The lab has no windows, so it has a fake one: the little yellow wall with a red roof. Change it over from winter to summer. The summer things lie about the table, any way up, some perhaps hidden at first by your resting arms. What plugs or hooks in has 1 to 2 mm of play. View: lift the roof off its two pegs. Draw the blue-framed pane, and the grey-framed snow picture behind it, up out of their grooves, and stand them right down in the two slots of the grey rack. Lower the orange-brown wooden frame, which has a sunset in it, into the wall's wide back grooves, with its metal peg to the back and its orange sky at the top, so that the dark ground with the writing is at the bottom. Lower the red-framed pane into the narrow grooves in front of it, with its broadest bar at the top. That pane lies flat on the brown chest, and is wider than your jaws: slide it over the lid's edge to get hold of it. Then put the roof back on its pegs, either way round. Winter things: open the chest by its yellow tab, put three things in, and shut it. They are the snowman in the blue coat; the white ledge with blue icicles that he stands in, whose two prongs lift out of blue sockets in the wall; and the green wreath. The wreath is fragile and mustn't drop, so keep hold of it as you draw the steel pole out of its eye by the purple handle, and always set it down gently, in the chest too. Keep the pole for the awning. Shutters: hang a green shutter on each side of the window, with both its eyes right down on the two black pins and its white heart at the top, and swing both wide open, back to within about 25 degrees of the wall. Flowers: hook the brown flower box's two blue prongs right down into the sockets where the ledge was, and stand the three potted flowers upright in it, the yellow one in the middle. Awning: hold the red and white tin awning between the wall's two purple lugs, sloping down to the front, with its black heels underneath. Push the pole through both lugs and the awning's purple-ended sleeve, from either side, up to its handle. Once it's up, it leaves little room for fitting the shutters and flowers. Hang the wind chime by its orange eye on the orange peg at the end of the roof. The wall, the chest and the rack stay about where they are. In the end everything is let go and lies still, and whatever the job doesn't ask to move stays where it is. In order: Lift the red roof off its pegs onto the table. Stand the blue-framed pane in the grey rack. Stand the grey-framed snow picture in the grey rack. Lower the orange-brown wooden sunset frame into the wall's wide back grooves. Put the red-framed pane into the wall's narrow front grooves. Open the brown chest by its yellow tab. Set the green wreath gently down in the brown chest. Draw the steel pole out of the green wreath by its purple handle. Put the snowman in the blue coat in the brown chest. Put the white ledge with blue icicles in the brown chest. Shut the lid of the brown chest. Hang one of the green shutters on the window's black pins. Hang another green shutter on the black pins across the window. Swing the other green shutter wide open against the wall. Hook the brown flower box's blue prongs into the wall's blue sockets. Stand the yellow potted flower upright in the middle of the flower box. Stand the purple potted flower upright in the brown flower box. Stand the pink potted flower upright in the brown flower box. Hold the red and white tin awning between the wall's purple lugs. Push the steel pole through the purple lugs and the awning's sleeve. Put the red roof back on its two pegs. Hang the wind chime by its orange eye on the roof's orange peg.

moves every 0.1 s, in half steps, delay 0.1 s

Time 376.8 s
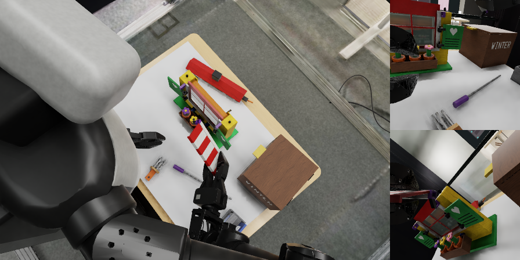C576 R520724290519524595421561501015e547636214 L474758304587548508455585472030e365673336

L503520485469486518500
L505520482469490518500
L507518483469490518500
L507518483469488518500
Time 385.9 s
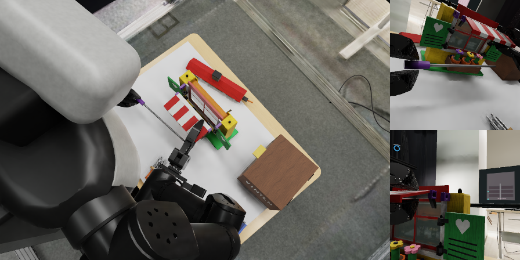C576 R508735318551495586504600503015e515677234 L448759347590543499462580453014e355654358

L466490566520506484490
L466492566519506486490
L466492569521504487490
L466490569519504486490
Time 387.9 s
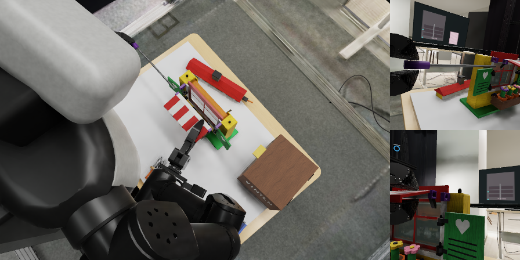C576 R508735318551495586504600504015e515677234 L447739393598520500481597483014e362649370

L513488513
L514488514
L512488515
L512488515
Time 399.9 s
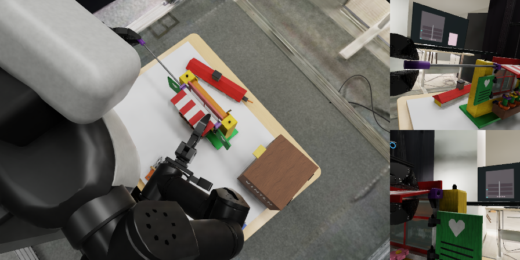C576 R513736323552496586503600503015e517675237 L453737393598519499481597482015e363648372

L503500495
L503500495
L504500493
L503502492
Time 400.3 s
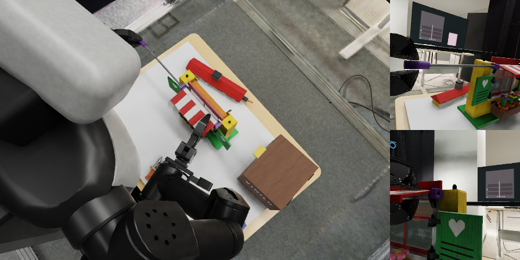C576 R513736323552496586503600503015e517675237 L454737392598519499481597482015e362648371

L504500493
L504500493
L506500492
L507500490
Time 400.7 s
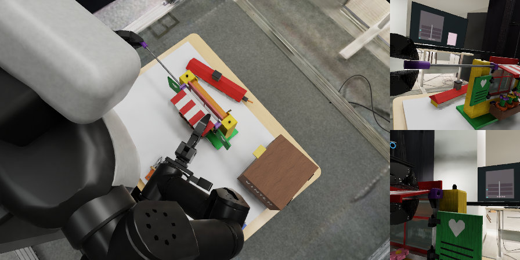C576 R513736323552496586503600503015e517675237 L455737390598520499481597482015e362648371

L506500492
L506500487
L509500482
L507500486
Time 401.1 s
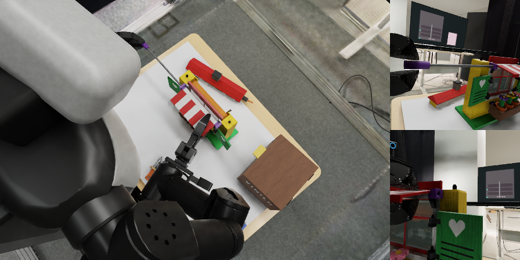C576 R513736323552496586503600503015e517675237 L457737389598520499481597483015e362648371

L508500488
L508500488
L508500488
L508500488
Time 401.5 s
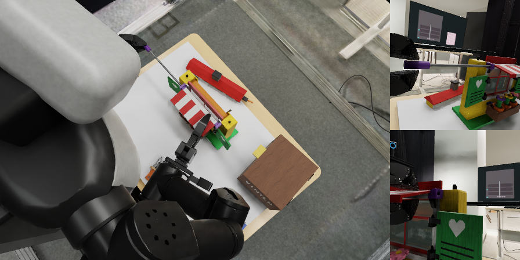C576 R513736323552496586503600503015e517675237 L458737387598520499480597483015e362648371

L508500488
L505500489
L508500488
L509500487
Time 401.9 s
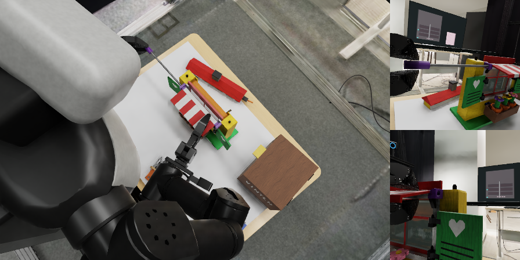C576 R513736323552496586503600503015e517675237 L460737385598520499480597483015e361648370

L508500488
L506500487
L509500487
L508500488
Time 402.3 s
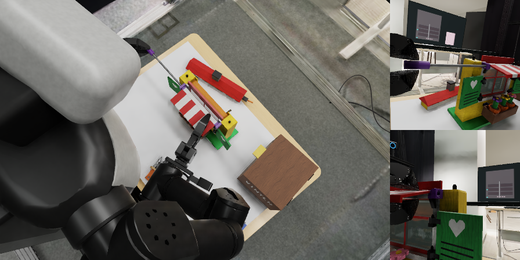C576 R513736323552496586503600503015e517675237 L462737383598520499480597483015e361649370

L506500487
L507500486
L509500487
L508500488
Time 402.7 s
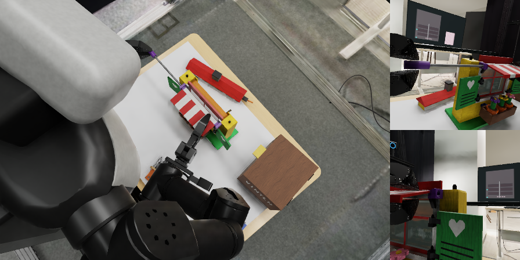C576 R513736323552496586503600503015e517675237 L463737381598520499480596482015e361649369

L509500487
L510500485
L507500486
L508500484
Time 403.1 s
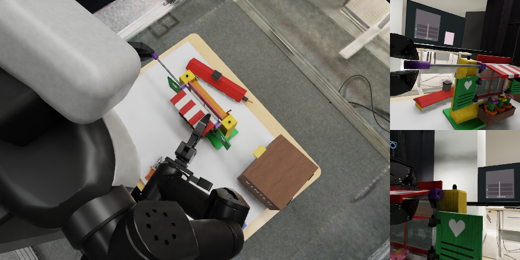C576 R513736323552496586503600503015e517675237 L465737379598520500481597483015e361650369

L507500486
L508500484
L508500484
L508500484
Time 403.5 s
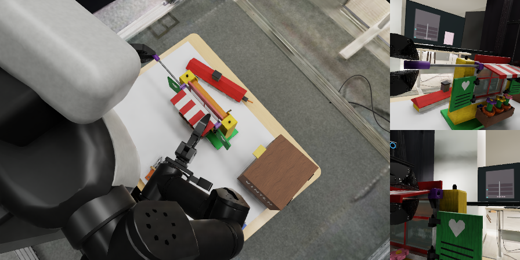C576 R513736323552496586503600503015e517675237 L467737377598520500481597483015e361650368

L507500486
L509500482
L500500500
L500500500500500500490
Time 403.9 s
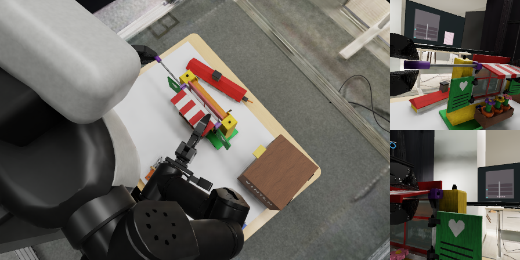C576 R514736323552496586503600503015e517675237 L468737377598520500480596482015e361651368

hold
hold
hold
hold
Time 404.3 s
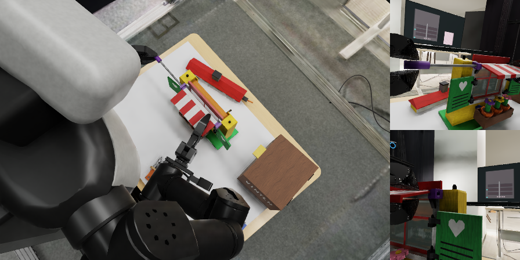C576 R514736323552496586503600503015e517675237 L468737377598520500481597483015e361651368

L501500498
L503500495
L504500493
L504500493
L507500490
L510500485
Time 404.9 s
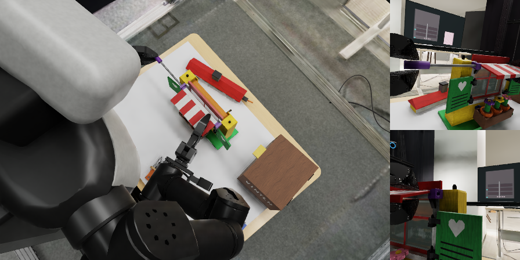C576 R514736323552496586503600503015e517675237 L468737376598520501481597483015e361651368

L511500483
L500500500500500500490
L500500500
hold
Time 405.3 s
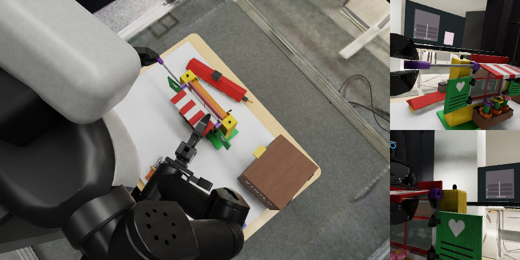C576 R513736323552496586503600503015e517675237 L469737375598520501481597483015e361651367

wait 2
L501500498
L502500497
L503500495
L504500493
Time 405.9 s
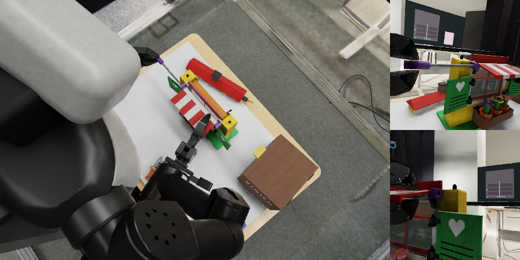C576 R514736323552496586503600503015e517675237 L470737375598520501481597484015e361651367

L507502490
L508502488
L509502487
L511500483
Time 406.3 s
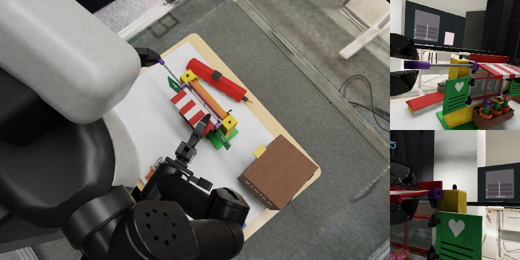C576 R514736323552496586503600503015e517675237 L471737375598520502481597484015e361652367

L500500500500500500490
L500500500
hold
hold
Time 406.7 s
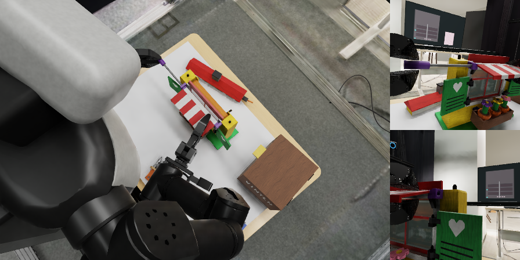C576 R513736323552496586503600503015e517675237 L472737374598520502481597484015e361652366

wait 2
L502500497
L503500495
L504500493
L506500492
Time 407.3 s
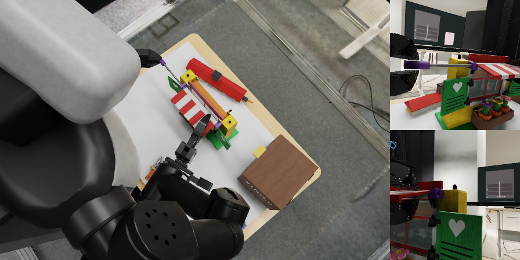C576 R514736323552496586503600503015e517675237 L472737374598520503481597484015e361653366

L509500487
L512500482
L511500481
L507500486
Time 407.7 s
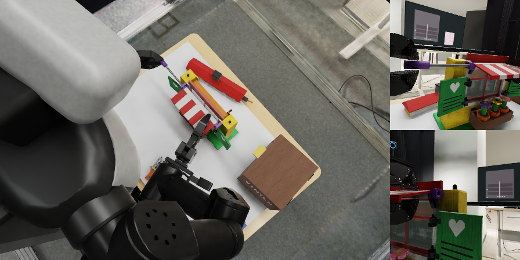C576 R513736323552496586503600503015e517675237 L474737372598520503481597484015e361653365

L508500484
L507500486
L507500486
L510500485
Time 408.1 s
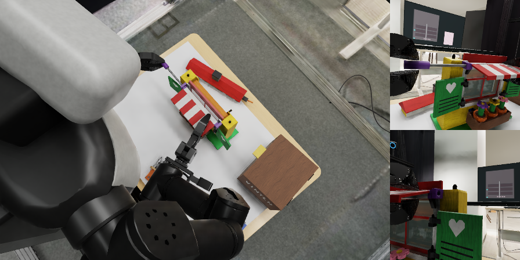C576 R513736323552496586503600503015e517675237 L475737370598520503481597484015e361654365

L510500485
L509500487
L510500485
L509500487
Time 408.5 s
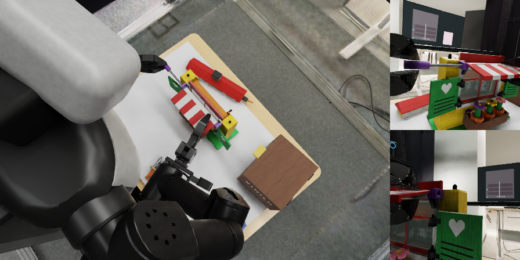C576 R513736323552496586503600503015e517675237 L477737368598520503481597484015e361655364

L507500486
L508500484
L509500487
L509500487
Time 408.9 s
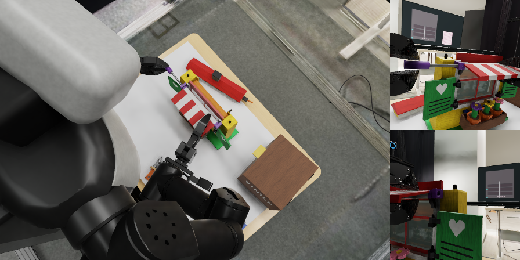C576 R513736323552496586503600503015e517675237 L478737366598520503481597484015e361656363

L510500485
L509500487
L509500487
L509500487
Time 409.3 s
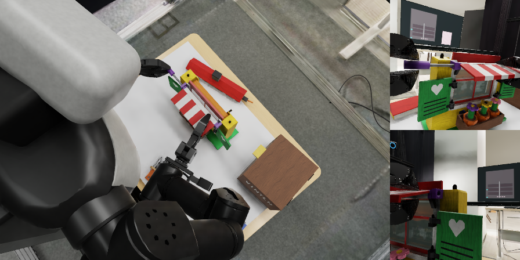C576 R513736323552496586503600503015e517675237 L480737364598520503481597484015e361657362

L509500487
L509500487
L510500485
L509500487
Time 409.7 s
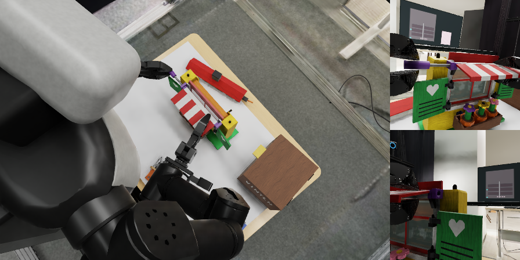C576 R513736323552496586503600503015e517675237 L482737362598520503481597484015e362658361

L509500487
L510500485
L508500488
L506500492
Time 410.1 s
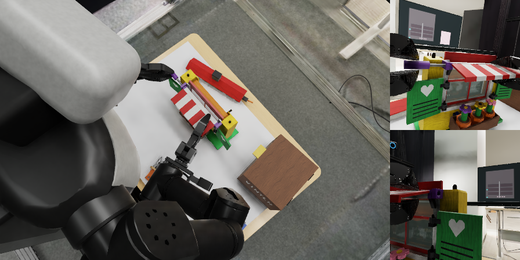C576 R513736323552496586503600503015e517675237 L483737360598520503481597484015e362659360

L506500492
L506500492
L506500492
L506500492
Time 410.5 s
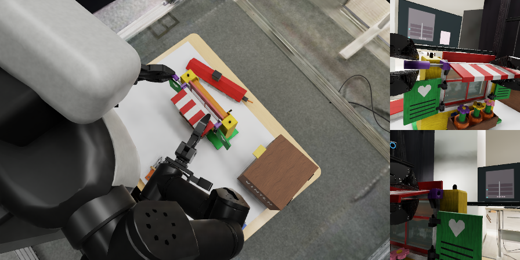C576 R513736323552496586503600503015e517675237 L484737359598520503481597484015e362660360

L506500492
L506500492
L507500490
L509500487
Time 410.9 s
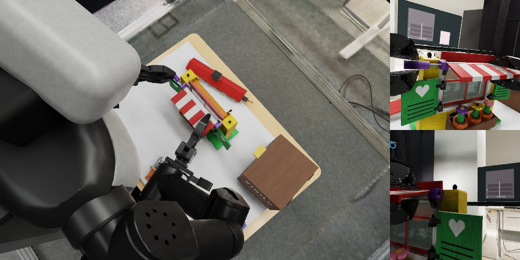C576 R514736323552496586503600503015e517675237 L485737358598520503481597484015e362660359

L511500483
L510500485
L509500482
L509500482
